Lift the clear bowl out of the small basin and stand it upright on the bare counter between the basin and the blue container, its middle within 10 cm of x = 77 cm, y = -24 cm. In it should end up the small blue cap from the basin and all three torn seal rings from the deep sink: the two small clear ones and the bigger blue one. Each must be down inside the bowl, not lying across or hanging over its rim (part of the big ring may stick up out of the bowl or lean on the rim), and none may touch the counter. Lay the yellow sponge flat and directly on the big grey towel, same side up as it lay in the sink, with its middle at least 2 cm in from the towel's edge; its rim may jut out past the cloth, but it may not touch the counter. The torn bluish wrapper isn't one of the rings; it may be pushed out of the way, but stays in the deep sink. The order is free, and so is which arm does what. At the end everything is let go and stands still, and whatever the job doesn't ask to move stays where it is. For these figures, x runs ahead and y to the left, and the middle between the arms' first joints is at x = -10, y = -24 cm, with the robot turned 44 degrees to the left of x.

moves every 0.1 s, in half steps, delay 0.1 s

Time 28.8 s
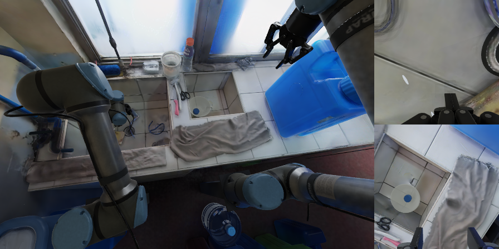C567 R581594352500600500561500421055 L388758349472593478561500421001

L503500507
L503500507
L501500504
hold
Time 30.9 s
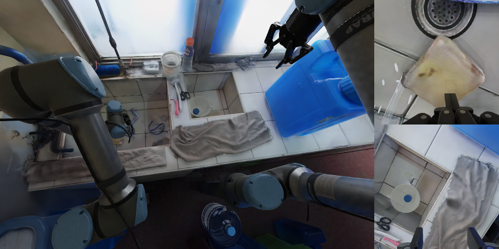C567 R581594352500600500561500421055 L392750327472593478561500421001

L498568500
L500546500
L500514498
hold
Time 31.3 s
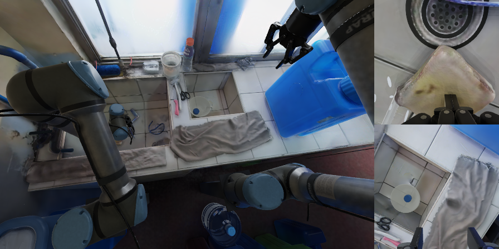C567 R581594352500600500561500421055 L392758327472593478561500421001

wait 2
L487502506
L465502519
L454502524
L470500514
L490502503
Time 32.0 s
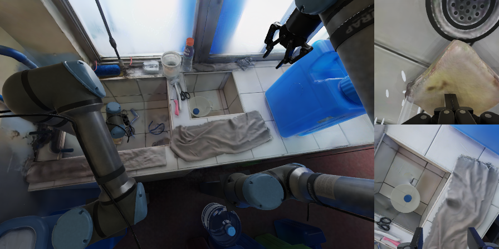C567 R581594352500600500561500421055 L386758330472593478561500421001

hold
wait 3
L499502524
L499504577
L503500622
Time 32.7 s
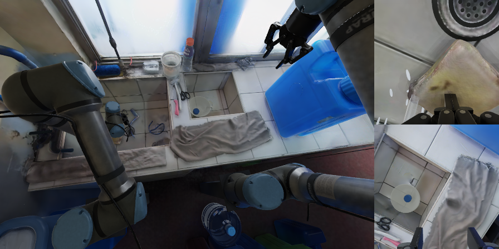C567 R581594352500600500561500421055 L386758335472593478561500421001

L508498614
L508498560
L504500517
hold
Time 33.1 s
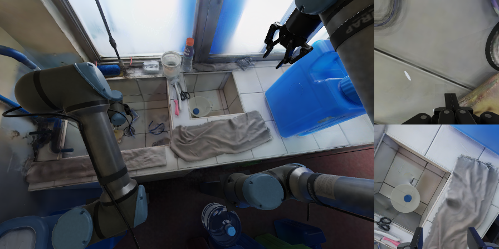C567 R581594352500600500561500421055 L387758349471593478561500420001

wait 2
L503488476498494502500
L507456420491482507500
L511416350482468516500
L516388306479462521500
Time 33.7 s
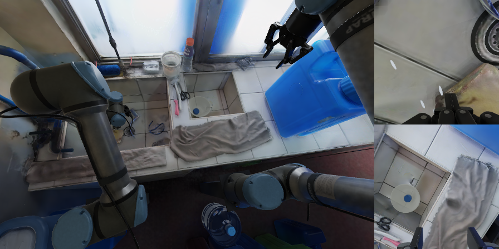C567 R581594352500600500561500421055 L388752336471591470568498427001

L517390309480466523500
L514420359488476516500
L506462432493488509500
L500490484
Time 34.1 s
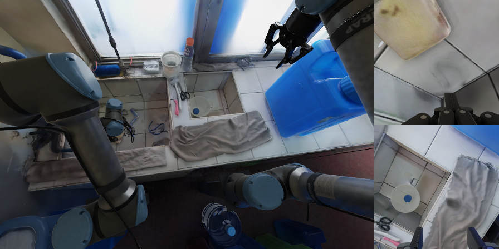C567 R581594352500600500561500421055 L391737309467584457579500439001

hold
hold
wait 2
L499530504
L499598508
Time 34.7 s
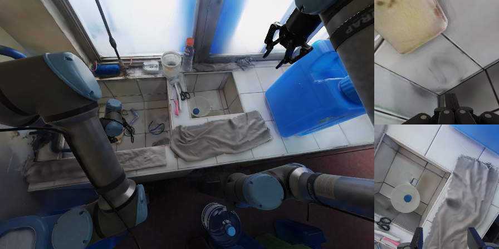C567 R581594352500600500561500421055 L390737309467584456580500439001

L499660506
L502652498
L503582496
L502522498
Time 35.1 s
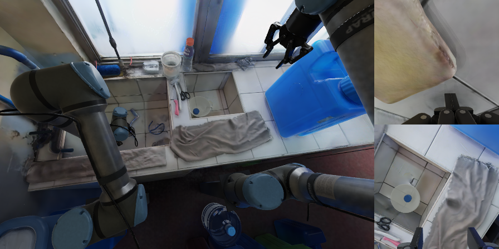C567 R581594352500600500561500421055 L391761309467584456580500439001

hold
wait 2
L500502526
L502504585
L506502638
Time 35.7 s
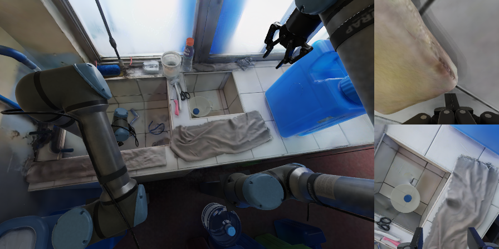C567 R581594352500600500561500421055 L391762315467584456580500439001

L510498627
L506498568
L502500516
hold
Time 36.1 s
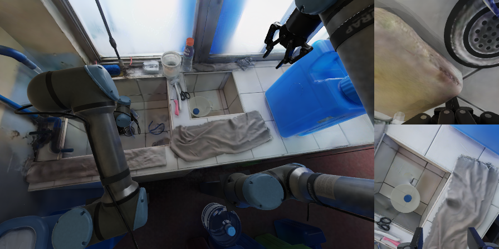C567 R581594352500600500561500421055 L392761331467584456580500439001

hold
hold
L500494500503504496500
L500474500505514493500
L500450500510524489500
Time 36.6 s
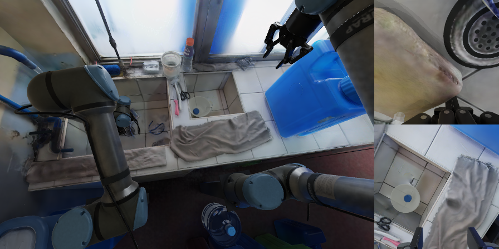C567 R581594352500600500561500421055 L392760331467585458578499437001

L498434500514532488500
L498434500514532490500
L500450498509524493500
L500474500505510497500
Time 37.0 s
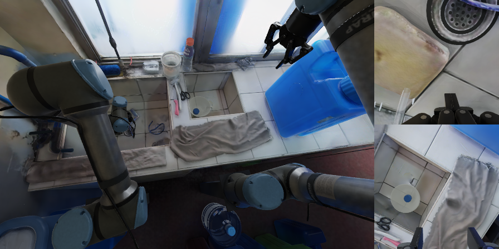C567 R581594352500600500561500421055 L392749330466590471565500424001

L500492500
hold
hold
hold
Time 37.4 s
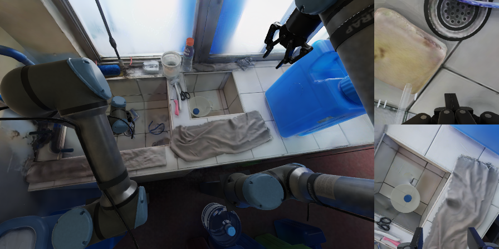C567 R581594352500600500561500421055 L392749330467590472564500423001

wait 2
L499500506500500500540
L498500512500500500540
L498498516500500500540
L498500514500500500540
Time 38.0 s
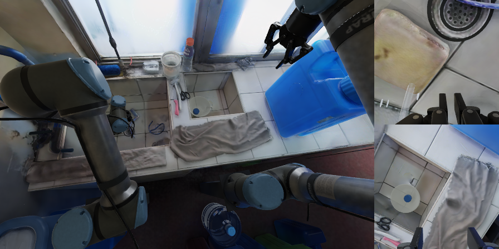C567 R581594352500600500561500421055 L391748332467590472564500423025

L498500512500500500540
L498500512500500500540
L501500510500500500539
L501502510500500500526
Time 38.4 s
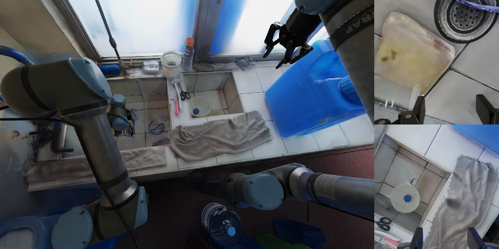C567 R581594352500600500561500421055 L391748334467590472564500423073

L501502508500500500514
L499502508
L499502506
L499502506
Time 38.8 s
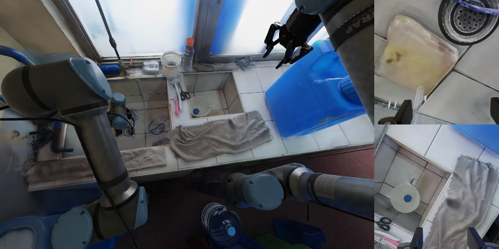C567 R581594352500600500561500421055 L391748335466590472564500423088

L501502504
L501502506
L501502506
L499502506
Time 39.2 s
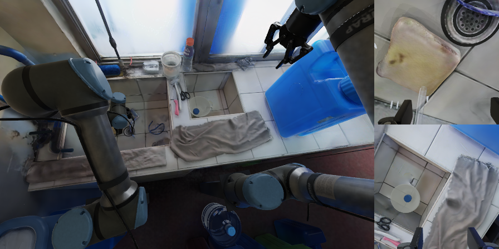C567 R581594352500600500561500421055 L391748336466590472564500423088

L499502504
L499502506
L499502506
L501502506
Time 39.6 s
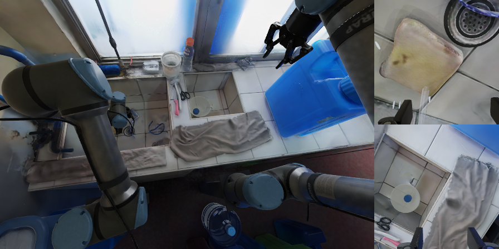C567 R581594352500600500561500421055 L391747337466590472564500423088

L501502504
hold
hold
hold
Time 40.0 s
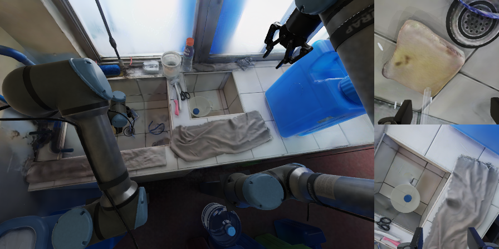C567 R581594352500600500561500421055 L391748338467590472564500423088

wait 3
L500504500500504498500
L499508504501510494500
L499514508500518488500
L496520512501526482500
L496524516503536478500
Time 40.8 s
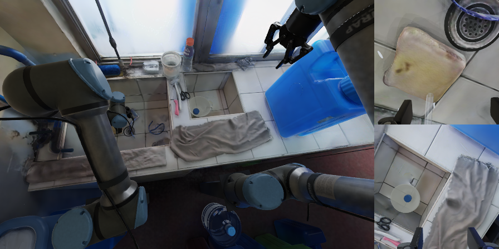C567 R581594352500600500561500421055 L391750339470592475556496417088

L495524521507542477500
L495522521507546477500
L493520523509548479500
L493516523508548483500
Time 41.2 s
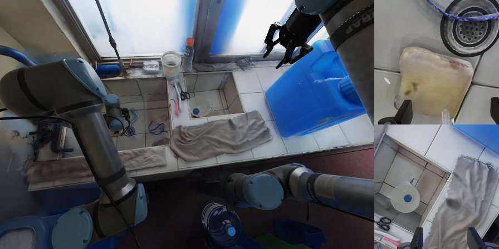C567 R581594352500600500561500421055 L390754344478597487530494405088

L493514521510544487500
L493510519510538489500
L494506513509530491500
L495502507505520495500
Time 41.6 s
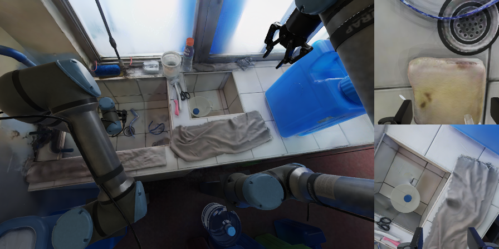C567 R581594352500600500561500421055 L389756348484599498505499400088

L498502502502510498500
hold
hold
hold
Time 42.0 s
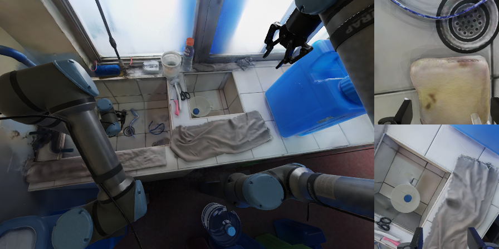C567 R581594352500600500561500421055 L388756348485599500501500400088

hold
L499516496500492500500
L497546492500480500500
L495560491500474500500
L495540495500484500500
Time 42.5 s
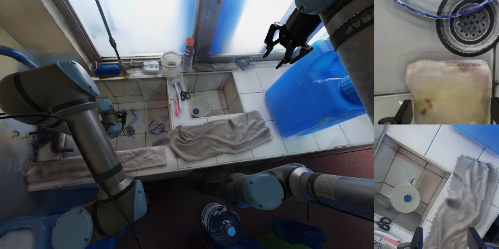C567 R581594352500600500561500421055 L388762347485599498510500401088

L496512497
hold
hold
hold
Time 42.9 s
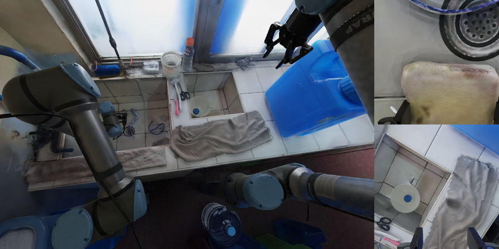C567 R581594352500600500561500421055 L388764347485599498512500401088

hold
L500500500500500502490
L500500500500500502490
L502500500500500500491
L502500500500500500492
L502500500500500500492
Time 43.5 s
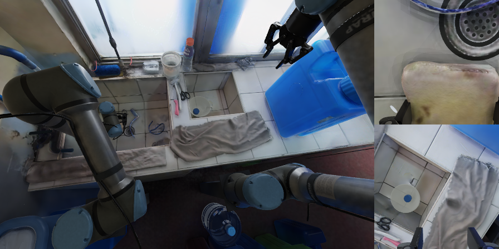C567 R581594352500600500561500421055 L388764347485599498512500401087

L500500500500500500492
hold
hold
hold
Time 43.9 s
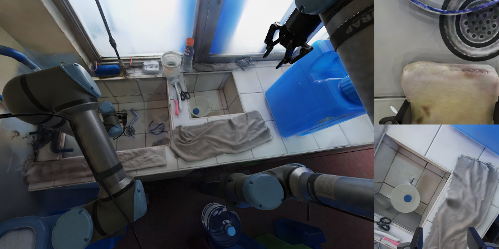C567 R581594352500600500561500421055 L388764347485599498513500401086

L507490507500502500490
L529464522500508500490
L564424544500516500490
L602382561502526498490
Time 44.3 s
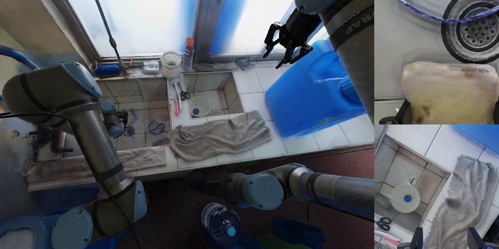C567 R581594352500600500561500421055 L393759350485599498508500400086

L640346567504532499490
L674318557505538497490
L703298537504542499490
L721288507503546496490
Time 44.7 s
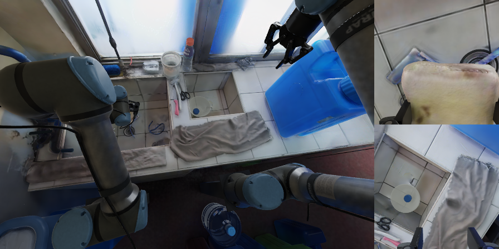C567 R581594352500600500561500421055 L422728360487599504486502401086

L646362495502530498490
L646362470503530496490
L660352444503534496490
L643366450502530498490
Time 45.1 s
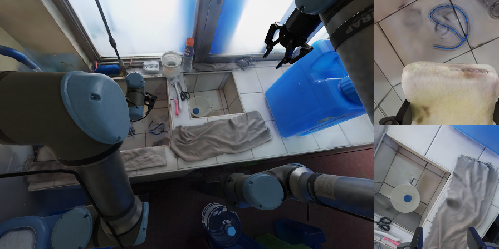C567 R581594352500600500561500421055 L453699355490599508464503407086

L627380433502528498490
L624378413500528498490
L653346378503538496490
L617378385503532496490
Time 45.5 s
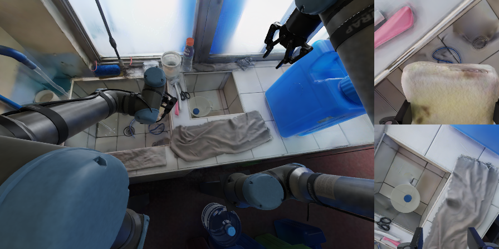C567 R581594352500600500561500421055 L477675340493599510447505415086

L582412407502524498490
L549446440500514498490
L520476473500506500490
L505492495
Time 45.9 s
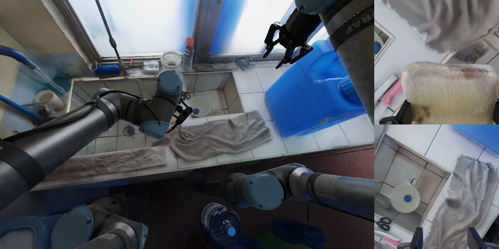C567 R581594352500600500561500421055 L488664327495599511438506422086

hold
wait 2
L520500505500506500490
L570506516500518502490
L644522525499534504490
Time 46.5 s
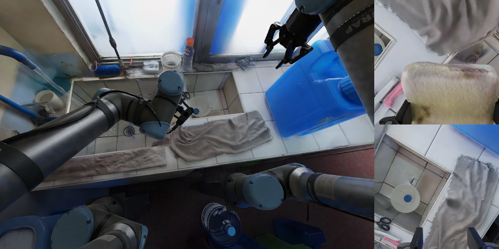C567 R581594352500600500561500421055 L492664328495599512435506424086

L713540520499548506490
L759560499499558508490
L777576469501560508490
L765584439501556508490
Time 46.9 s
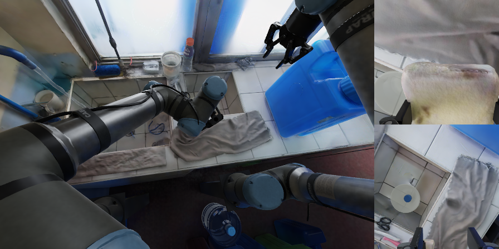C567 R581594352500600500561500421055 L536673328495599513413502450086

L719578426501546506490
L644556442501532504490
L563528471500514502490
L515508494
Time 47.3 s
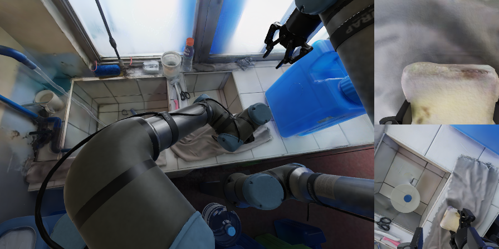C567 R581594352500600500561500421055 L566684318495599515404499471086

hold
hold
hold
L500500502500500498514
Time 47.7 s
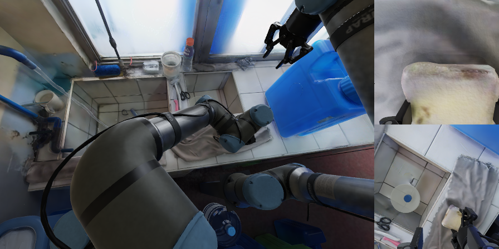C567 R581594352500600500561500421055 L565684318495599515404499470086

hold
hold
hold
hold
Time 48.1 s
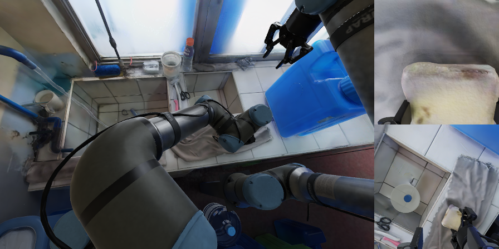C567 R581594352500600500561500421055 L566684318495599515404500470088

hold
hold
hold
hold
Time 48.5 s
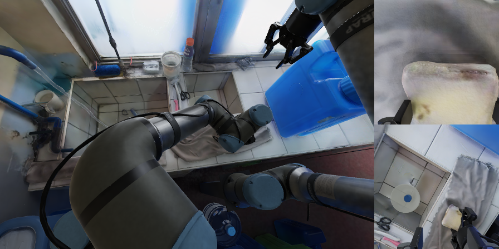C567 R581594352500600500561500421055 L565684318496599515404500470088

hold
hold
L500492500
L500474500
L500466500
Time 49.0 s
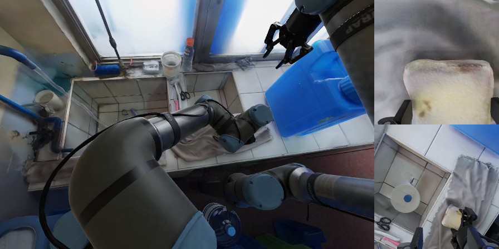C567 R581594352500600500561500421055 L565683318495599515404500470088

L502474500
L502492500
hold
hold
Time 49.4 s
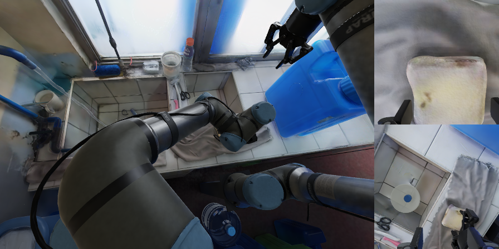C567 R581594352500600500561500421055 L565680318496599515404500470088

hold
L486494510500498500500
L446482537498492500500
L383464570496484497500
L323450592495476495500
L278442596495472491500
L252440584495468489500
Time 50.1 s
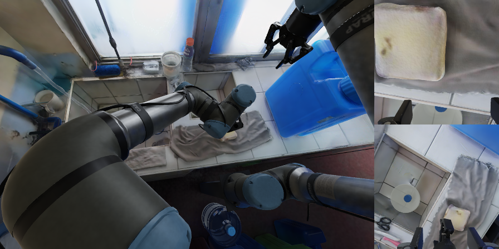C567 R581594352500600500561500421055 L538672333497599511409502458088

L241444562495466489500
L249452535495466489500
L270462510497468490500
L307474491499474492500
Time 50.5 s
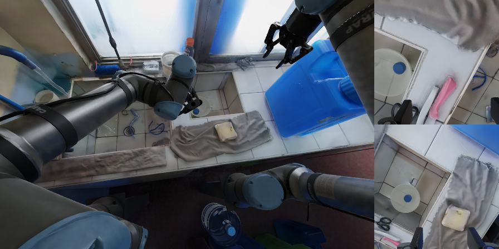C567 R581594352500600500561500421055 L492662341502600509420507440088

L355482483501480494500
L411490485501486496500
L463496493501494496500
L492500499
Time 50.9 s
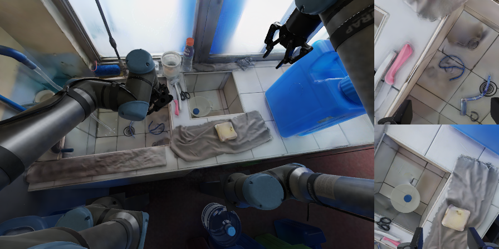C567 R581594352500600500561500421055 L472660339504599510427509432088

hold
hold
hold
L496514501498500502500
L493552507492506501500
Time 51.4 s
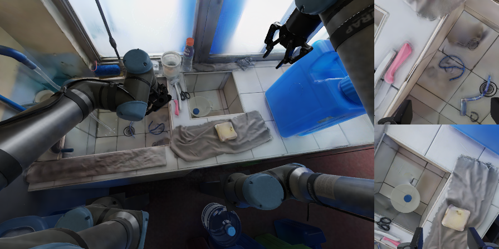C567 R581594352500600500561500421055 L473660339504599510427510433088

L486604512484514502500
L478656513478522499500
L473696504472526498500
L467726487468530495500
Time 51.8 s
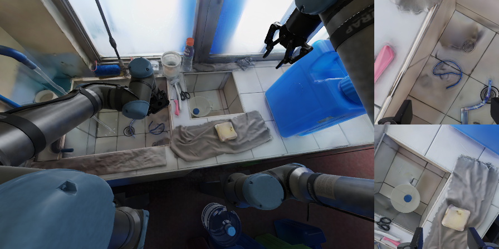C567 R581594352500600500561500421055 L469684341505600497419502441088

L467744463467532493500
L466744443467532487500
L471732419468530485500
L475710406470528484500
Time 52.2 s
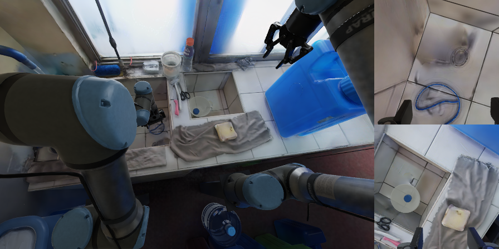C567 R581594352500600500561500421055 L463728332508596475409497458088

L483676405476524486500
L488632417482518487500
L494580443487510492500
L498536473495504495500
